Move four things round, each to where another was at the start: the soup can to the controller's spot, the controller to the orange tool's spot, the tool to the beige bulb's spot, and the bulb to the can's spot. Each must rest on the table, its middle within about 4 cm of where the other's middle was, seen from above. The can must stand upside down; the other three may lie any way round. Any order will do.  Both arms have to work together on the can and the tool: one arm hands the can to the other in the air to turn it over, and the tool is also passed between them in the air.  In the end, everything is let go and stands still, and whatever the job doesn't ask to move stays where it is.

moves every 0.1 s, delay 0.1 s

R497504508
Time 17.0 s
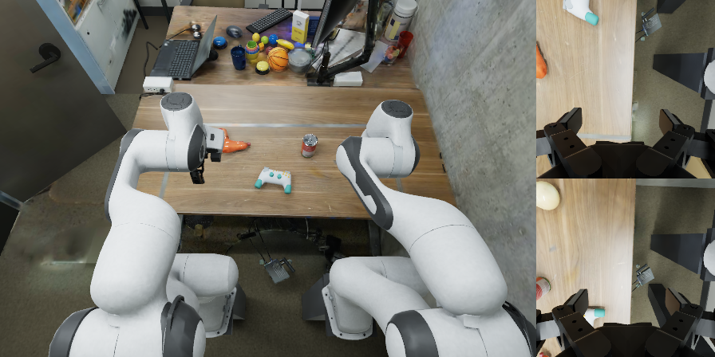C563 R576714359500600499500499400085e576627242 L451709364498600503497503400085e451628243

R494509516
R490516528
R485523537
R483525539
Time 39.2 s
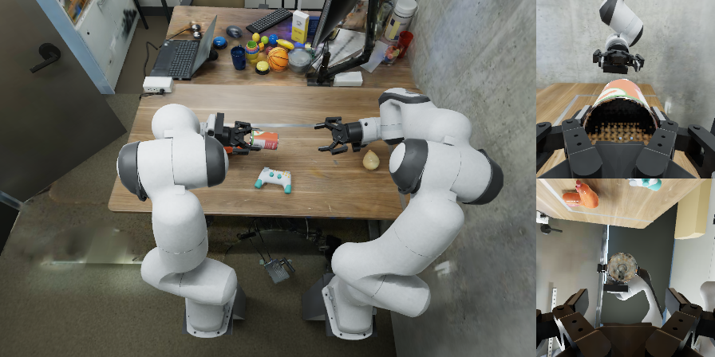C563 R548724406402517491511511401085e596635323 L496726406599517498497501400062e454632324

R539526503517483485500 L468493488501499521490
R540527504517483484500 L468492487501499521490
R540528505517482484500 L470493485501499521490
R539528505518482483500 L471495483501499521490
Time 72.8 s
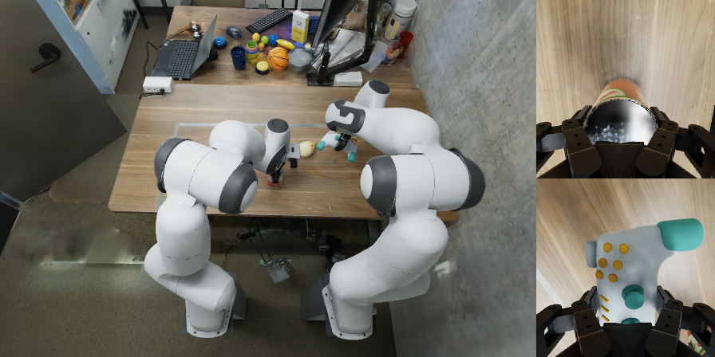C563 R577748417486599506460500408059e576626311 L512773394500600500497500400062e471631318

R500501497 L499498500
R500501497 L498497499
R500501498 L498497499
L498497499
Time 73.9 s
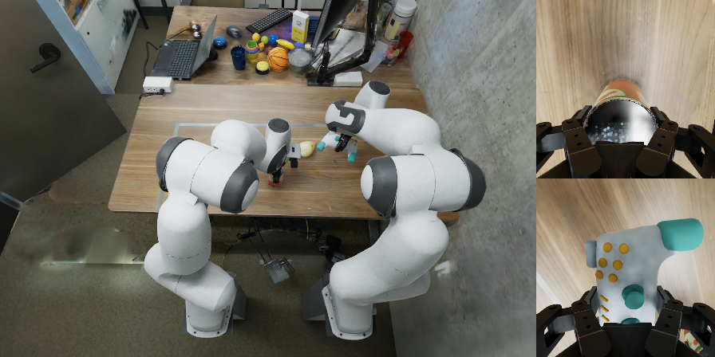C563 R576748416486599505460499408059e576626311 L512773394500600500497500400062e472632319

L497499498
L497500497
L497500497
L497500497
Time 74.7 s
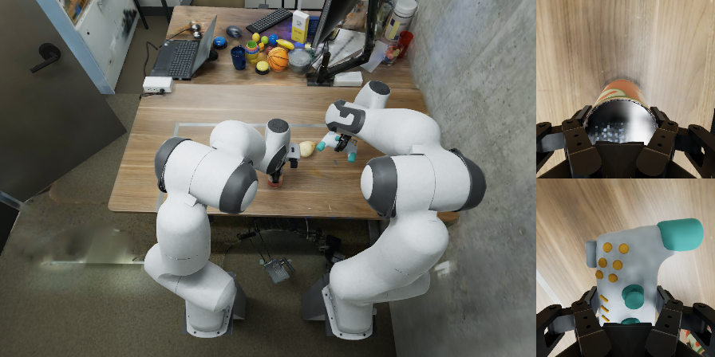C563 R577748416486599506460500408059e576626311 L512773394500600500497500400062e471631318

L500499501500501500522
L500499501500501500522
L500499501500501500517
L499491499499501500505
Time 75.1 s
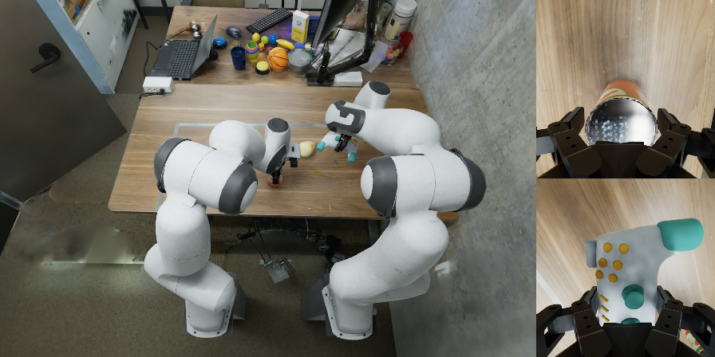C563 R577748416486599506460500408059e576626311 L512771394500600501497501400084e471631317

L499484498
L498465499
L498449500
L488442510499508500500
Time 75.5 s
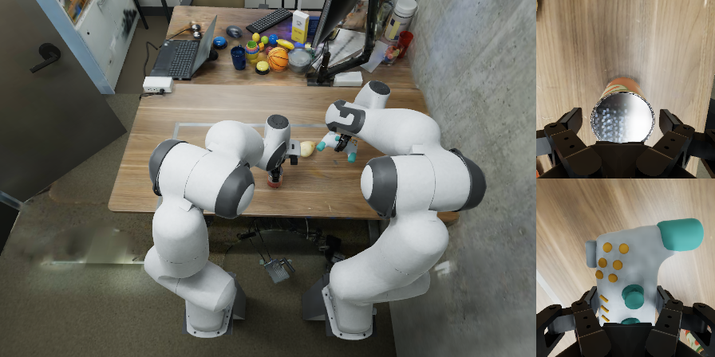C563 R577748416486599506460500408059e576626311 L511766394500600500497500400085e469629315

L478443520499514500500
L469464529499518500500
L464485534499519500500
L469503531499517501500
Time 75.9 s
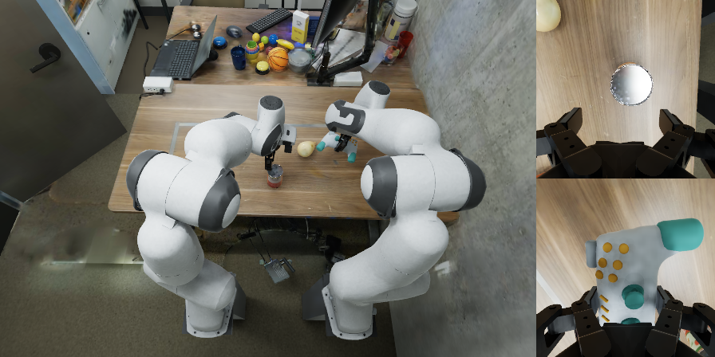C563 R576748416486599506460500408059e576626311 L503748400500600502482502402085e463624307

L472515531498517501500
L475519533497518501500
L479521534497518501500
L477522537498518501500
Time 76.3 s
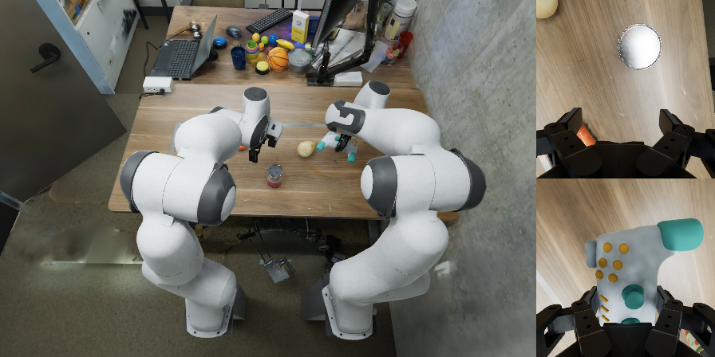C563 R576748416486599506460500408059e576626311 L492748407500600502464502407085e461625309

L475522539498518500500
L477521537498517500500
L475521539498518500500
L475522540498518500500
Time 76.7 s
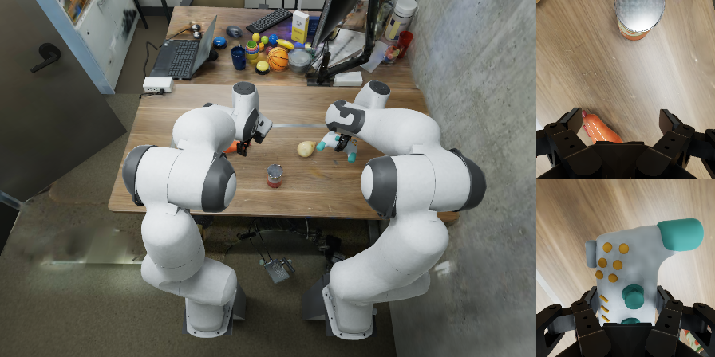C563 R577748416486599506460500408059e576626311 L483751416499600502448501414085e460628316

L477521538498517500500
L476522539497517500500
L475522539497518500500
L477521537497517499500
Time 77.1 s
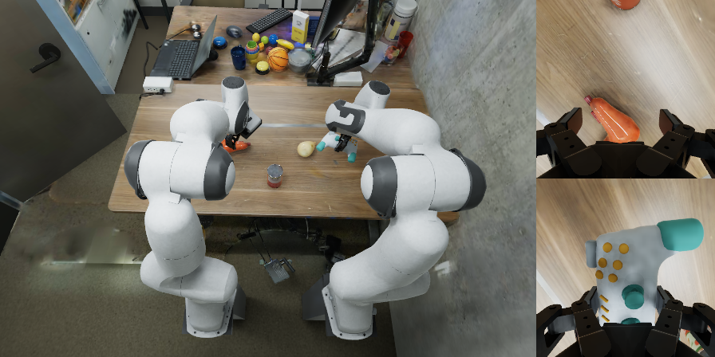C563 R577748416486599506460500408059e576626311 L473753424499600502434500425085e458631322

L476522539498518499500
L475523540498519499500
L478523537498517499500
L480523536497516499500
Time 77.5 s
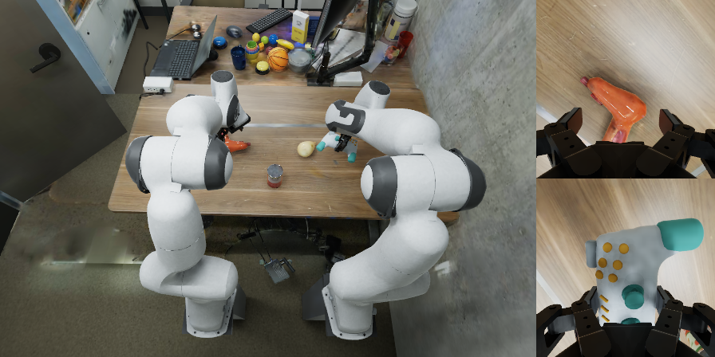C563 R577748416486599506460500408059e576626311 L464755432498600502423500437085e456634328

L483522534497515499500
L487521531497514499500
L490520528498512499500
L493519525498510499500
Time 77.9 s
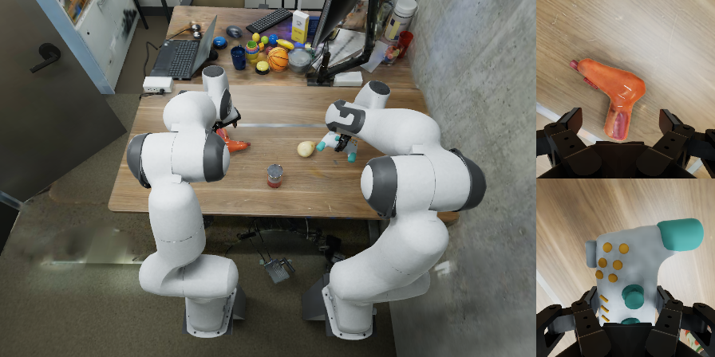C563 R577748416486599506460500408059e576626311 L457757439498600501414499448085e454639333

L495518521498508499500
L496517518498507499500
L497516517498506499500
L498516516498506499500
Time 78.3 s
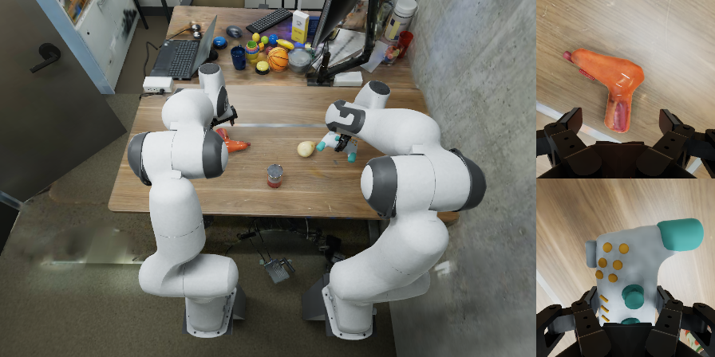C563 R577748416486599506460500408059e576626311 L453758443499600501411500455085e452641337

L498516515498505499500
L498517515498505499500
L499517514498504499500
L501516512498504499500
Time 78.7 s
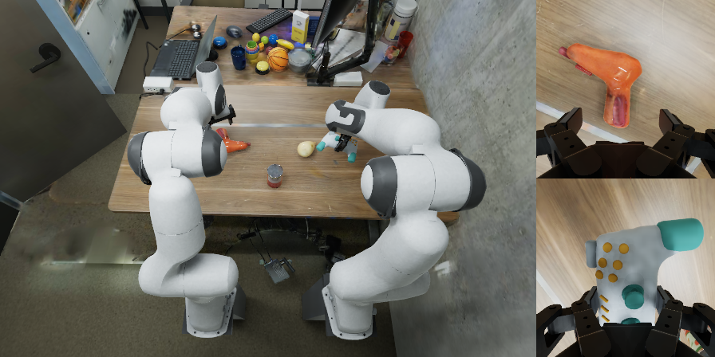C563 R577748416486599506460500408059e576626311 L451759445499600501409500459085e451643338

L503516510499503499500
L505515509
L505515508
L505515508
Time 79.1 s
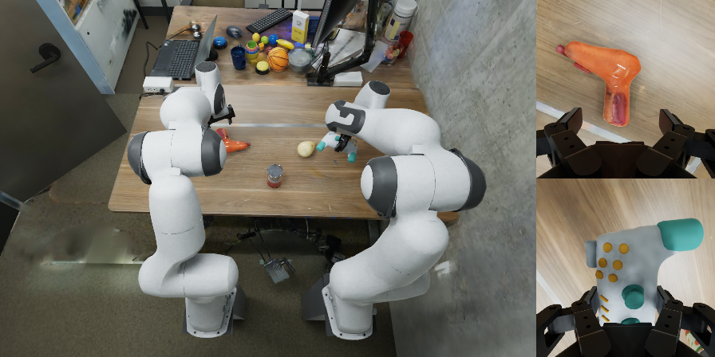C563 R577748416486599506460500408059e576626311 L451759446499600501408500460085e451644339

L503514507
L501511506
L500506504
L500501502
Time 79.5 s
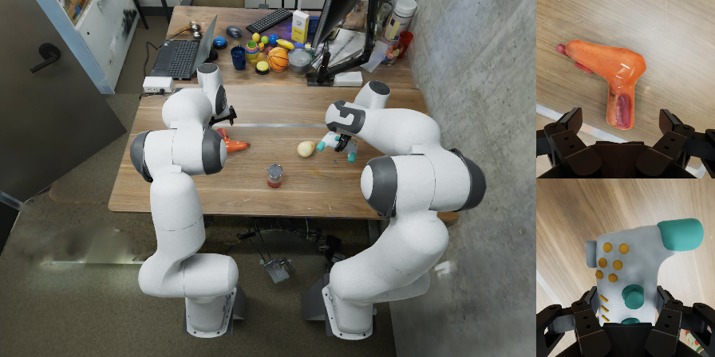C563 R577748416486599506460500408059e576626311 L452763448500600500408500461085e451646341

L500497500
L500495499
L500496497
L500497496
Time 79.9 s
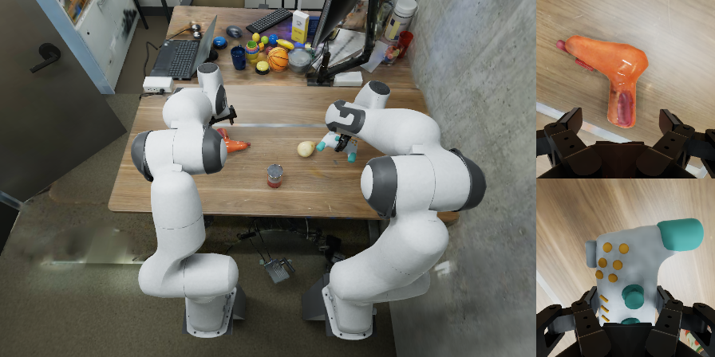C563 R577748416486599505460499408059e576626311 L452763449500600501408500461085e451647342

L500497496
L500497496
L500497496
L500497496
L500498497
L500499497
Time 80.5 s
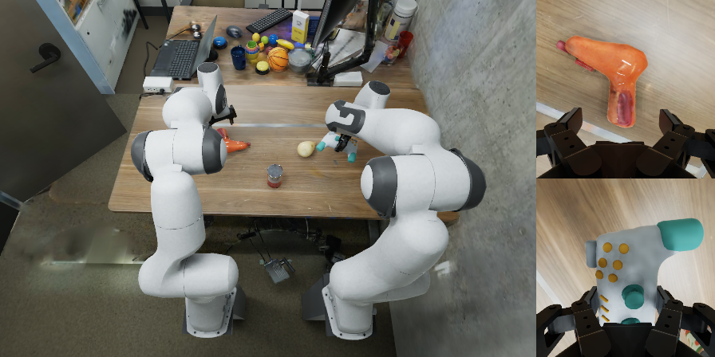C563 R577748416486599505460500408059e576626311 L452763449500600500408500461085e451647342

L500500497
L500501497
L500501497
hold
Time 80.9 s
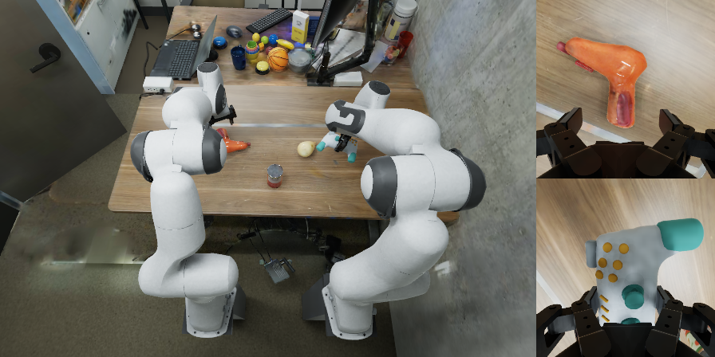C563 R577748416486599505460500408059e576626311 L452763448500600500408500461085e451647341

hold
hold
hold
L500500502
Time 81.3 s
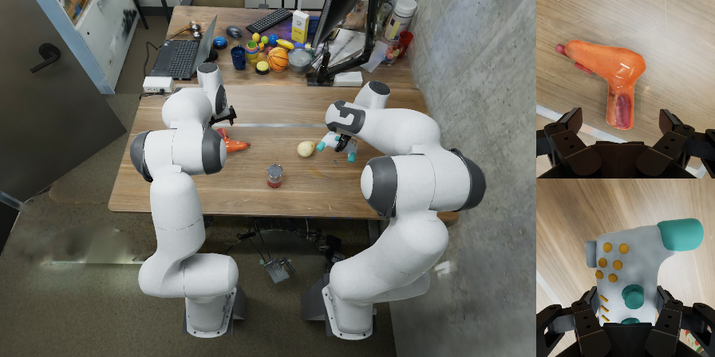C563 R577748416486599505460500408059e576626311 L452763447500600500408500461085e451647342

hold
L500511505
L499521508
L499536509
L499545510
L499549510
L499546510
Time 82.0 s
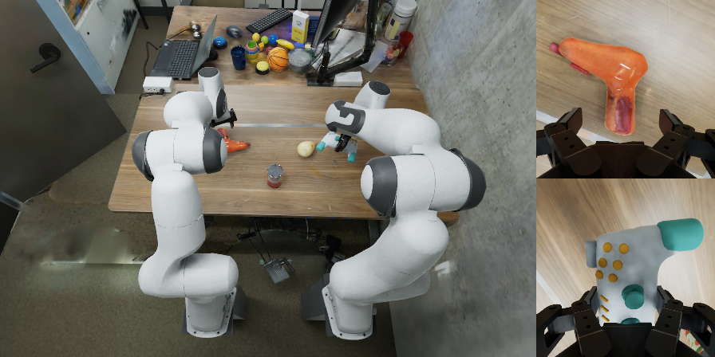C563 R577748416486599505460500408059e576626311 L452771447500600500408500461085e451649344

L499532511
L499524511
L499519512
L499518512
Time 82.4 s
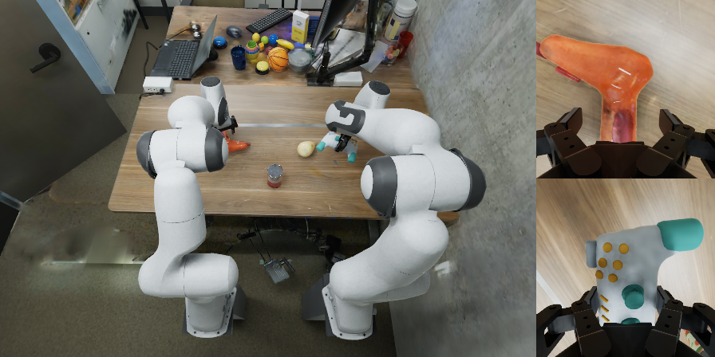C563 R577748416486599505460500408059e576626311 L452778447500600499408500461085e451653346

L499519512
L499520511
L499520511
L499517511
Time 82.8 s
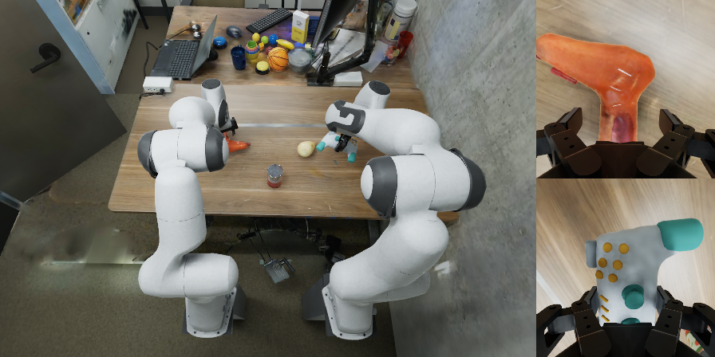C563 R577748416486599505460500408059e576626311 L452781446500600499408500461085e451654347

L499516511
L499516511
L499514511
L499513511
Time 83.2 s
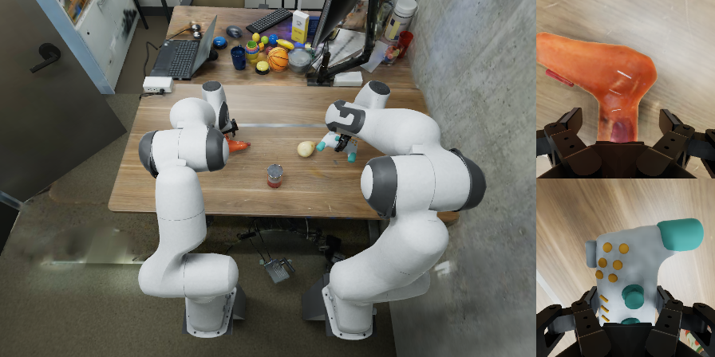C563 R577748416486599506460500408059e576626311 L452783446500600499408500461085e451655348

L499511511
L499510512
L499509512
L499509511
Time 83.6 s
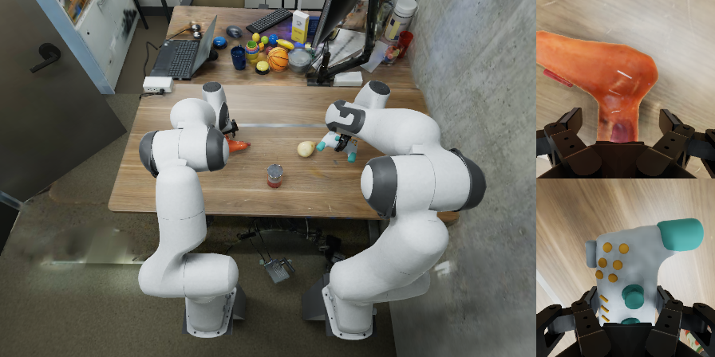C563 R577748416486599506460500408059e576626311 L452784447500600500408500461085e451656349

L499507508
L500504505
L500501502
L501498500
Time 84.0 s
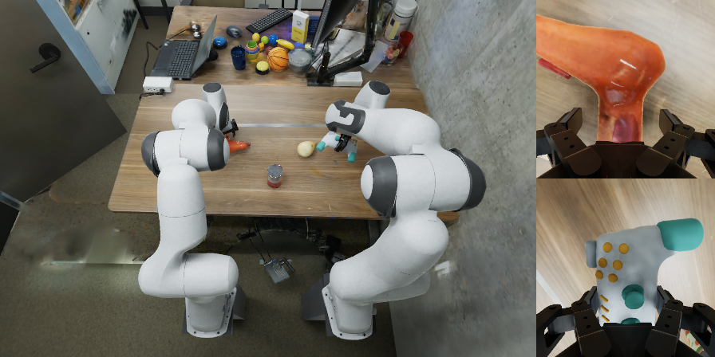C563 R577748416486599506460500408059e576626311 L452787449500600500408500461085e451659350

L501497499
L500497498
L500497497
L500498497
L500498497
L500498497
L500498497
L500498497
L500498497
L500498497
L500498497
L500498497
L500498496
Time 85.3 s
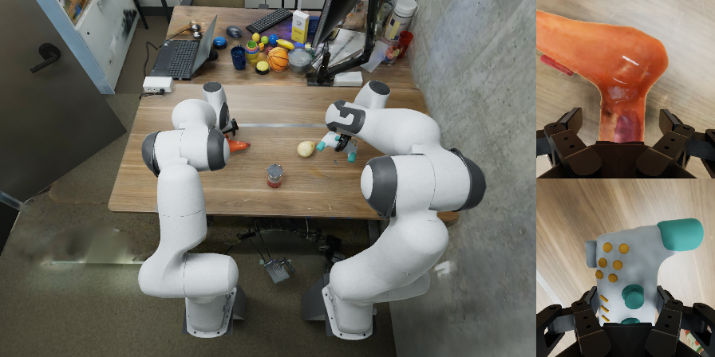C563 R577748416486599506460500408059e576626311 L452786450500600501408500461085e451659351

L500499496
L500499497
hold
L500500500499499500460
